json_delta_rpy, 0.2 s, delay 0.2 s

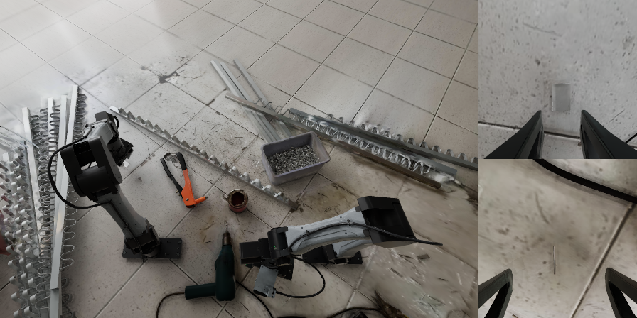R -56 -88 29, -17 3 -99, 26 97 -1, 95. L 331 490 38, 7 17 -98, 91 -42 -1, 36. Camera -154 0 911, 50 2 -87, 3 -100 0

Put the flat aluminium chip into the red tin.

{"right": {"grip": 0.97}, "left": {"position": {"x": 1.5, "y": 0.1, "z": -4.7}, "grip": 0.38}}
